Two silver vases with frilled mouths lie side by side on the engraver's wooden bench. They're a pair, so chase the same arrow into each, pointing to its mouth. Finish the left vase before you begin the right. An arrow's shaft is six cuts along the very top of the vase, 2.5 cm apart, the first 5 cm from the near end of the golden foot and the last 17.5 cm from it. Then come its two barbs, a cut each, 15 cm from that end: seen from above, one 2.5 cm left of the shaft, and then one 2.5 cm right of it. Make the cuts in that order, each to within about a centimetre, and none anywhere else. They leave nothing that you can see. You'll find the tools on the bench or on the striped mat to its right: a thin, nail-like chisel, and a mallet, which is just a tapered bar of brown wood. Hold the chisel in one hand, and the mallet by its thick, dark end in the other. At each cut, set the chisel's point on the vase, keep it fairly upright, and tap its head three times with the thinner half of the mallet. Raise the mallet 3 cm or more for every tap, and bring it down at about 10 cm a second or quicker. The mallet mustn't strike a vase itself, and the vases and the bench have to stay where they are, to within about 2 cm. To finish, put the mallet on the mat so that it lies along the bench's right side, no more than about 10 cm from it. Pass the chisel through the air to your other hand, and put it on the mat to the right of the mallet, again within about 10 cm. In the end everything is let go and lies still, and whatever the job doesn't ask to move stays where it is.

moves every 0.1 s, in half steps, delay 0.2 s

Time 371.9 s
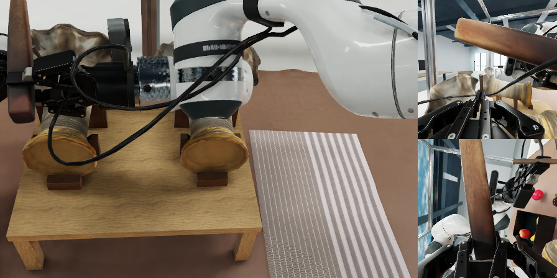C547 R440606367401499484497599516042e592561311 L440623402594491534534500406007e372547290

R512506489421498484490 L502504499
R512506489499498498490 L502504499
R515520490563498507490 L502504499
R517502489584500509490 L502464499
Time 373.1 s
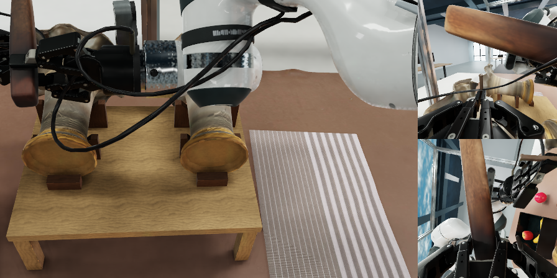C547 R445599368401499485495597522042e595556309 L447617404594511533533506406007e375542283

R579518478 L528488485502502529494
R565518474 L517494486501502522494
R556518474 L512496489501502518494
R551514477 L509494488500502513494
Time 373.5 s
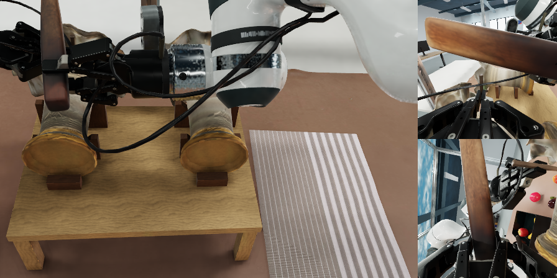C547 R454603369401500484496597522042e600553308 L455618403590528533531512406006e378540279

R548510479 L509492488500502512494
R544508481500498500490 L508492489500502509494
R541506483496498500490 L506494490499502507494
R538506482494500501490 L505494493499502507494
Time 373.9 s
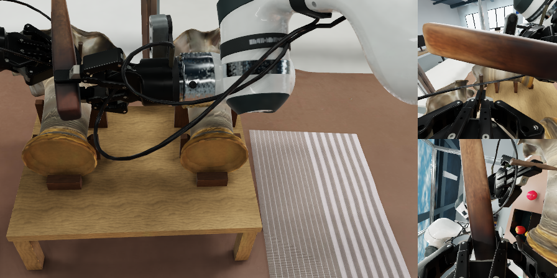C547 R458606369401501484497597522042e601552308 L457621403588534532529514405006e379540279

R538506482493500499490 L503496494
R533502482494500501490 L502492495
R530494484 L500490496
R528490485 L500488496
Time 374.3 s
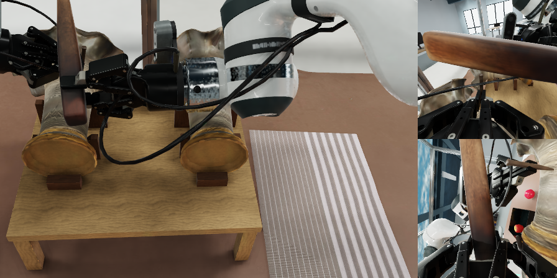C547 R459609368401501483498598521042e602552308 L457622402587537532529515405006e380540279

R528488485 L500488496
R526488486 L500486496
R526488486 L500488496
R525490487 L498490496
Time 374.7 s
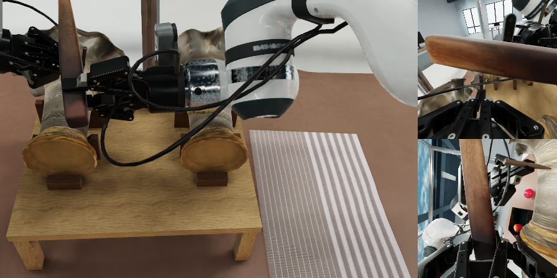C547 R460609368401501483497598520042e602551308 L458622402587538532528515405006e380540279

R520496487 L497492495
R512502489 L497494495
R503504494 L497494495
R499504498 L497494495
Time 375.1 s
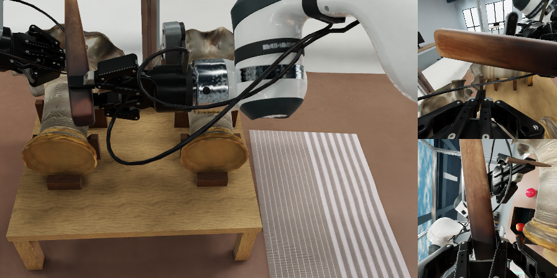C547 R463607367401500484497598519042e603549306 L458621402587538532528515405006e380540279

R495504503 L495496496
R495502503 L495498496
R493502504 L497500495
R495502503 L499502494
